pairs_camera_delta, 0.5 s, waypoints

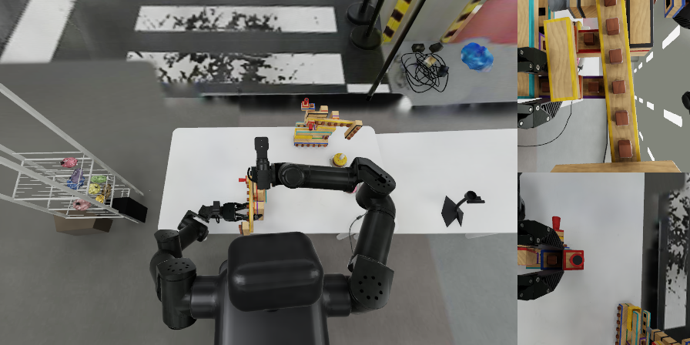R 9 -7 1081, -2 -8 100, 100 -4 2, 31. L 6 182 1215, 100 -3 0, 2 93 -36, 31. Camera 1337, -1 -37 -93

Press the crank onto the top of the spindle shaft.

R: position x=-5 y=-1 z=+10 rotation rx=+0.3 ry=+0.5 rz=-0.1 grip=-31 | L: position x=+0 y=+0 z=+0 rotation rx=+0.1 ry=+0.1 rz=+0.3 grip=-31
